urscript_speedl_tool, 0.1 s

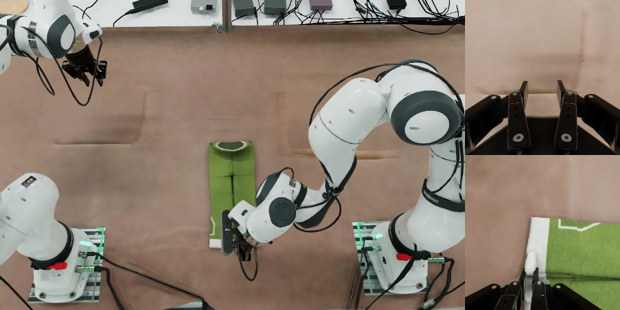R 23 1106 237, -32 95 -2, -6 0 100, 12. L -456 914 734, 0 100 -1, 100 0 0, 42. Camera 1125, 1 89 45, 100 -1 0

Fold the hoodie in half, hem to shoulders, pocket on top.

speedl(in_tool([0.042, 0.003, -0.128, 0.04, 0.00, 0.03]), a=5) # right
rq_move(255) # right
speedl(in_tool([0.000, 0.000, 0.000, 0.00, 0.00, 0.00]), a=5) # left
rq_move(133) # left
